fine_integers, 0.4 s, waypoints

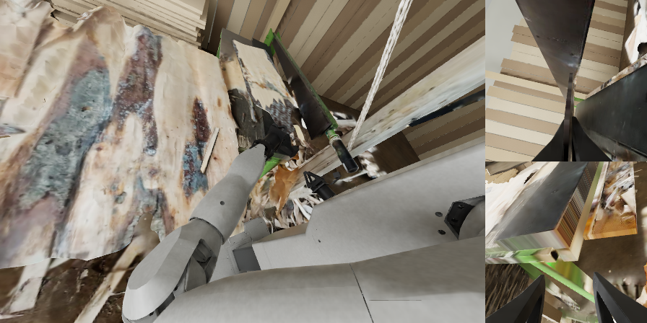R 265 -203 332, 97 4 -25, -8 -89 -45, 40. L 457 -77 447, 46 -89 6, -16 -15 -97, 4. Camera 158 461 885, 34 -51 -79, -37 -85 38
26515,-20253,33183,-22074,4874,-16916,4029,45651,-7689,44732,-6868,19111,-21441,400

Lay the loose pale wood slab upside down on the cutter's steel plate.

24035,-24932,33221,-23050,5556,-18028,4032,43943,-6531,42101,-6173,19120,-21281,0
